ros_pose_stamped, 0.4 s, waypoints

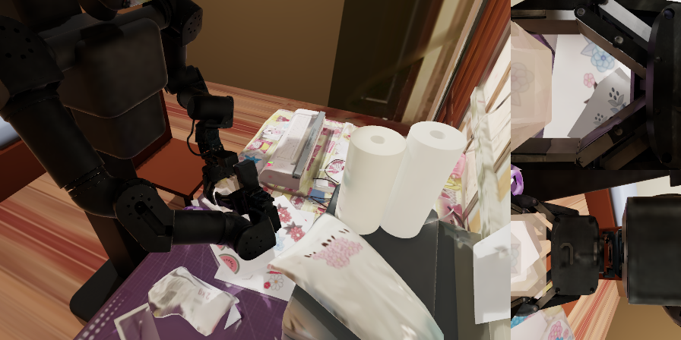R 226 80 92, -81 46 -36, 49 87 -1, 76. L 209 89 41, 39 -22 -89, -49 -87 0, 86. Camera 597 -502 754, -33 69 -65, 90 43 -1
right_pose: {position: {x: 0.2258, y: 0.0797, z: 0.0916}, orientation: {x: -0.211, y: -0.796, z: -0.142, w: 0.549}}
right_gripper: {position: 0.0755}
left_pose: {position: {x: 0.2092, y: 0.0893, z: 0.0409}, orientation: {x: 0.940, y: -0.248, z: 0.225, w: 0.059}}
left_gripper: {position: 0.0864}

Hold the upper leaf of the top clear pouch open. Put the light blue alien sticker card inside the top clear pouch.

right_pose: {position: {x: 0.2144, y: 0.0869, z: 0.0854}, orientation: {x: -0.226, y: -0.847, z: -0.123, w: 0.466}}
right_gripper: {position: 0.0685}
left_pose: {position: {x: 0.1744, y: 0.2213, z: 0.0952}, orientation: {x: 0.940, y: -0.248, z: 0.226, w: 0.059}}
left_gripper: {position: 0.0871}
